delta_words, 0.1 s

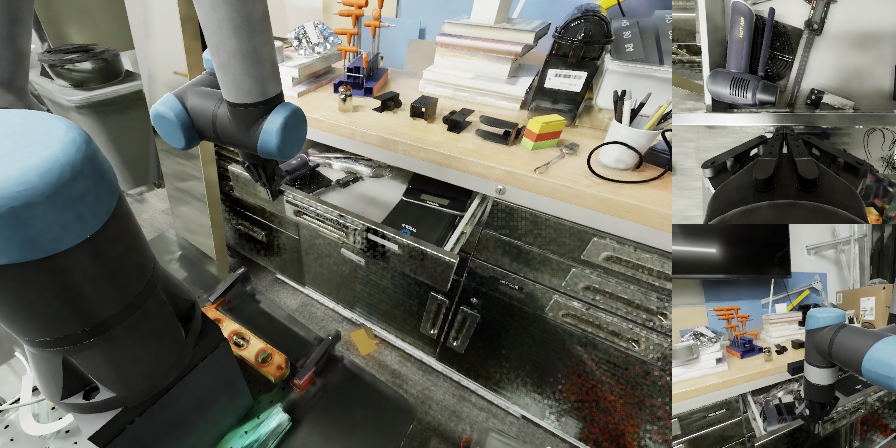R -148 419 609, 9 99 12, 82 0 -57, 1. Camera 339, -1 64 76, 100 1 0

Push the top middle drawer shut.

R right 41 down 1 away 58 tipaway 10 tipright 7 close 1
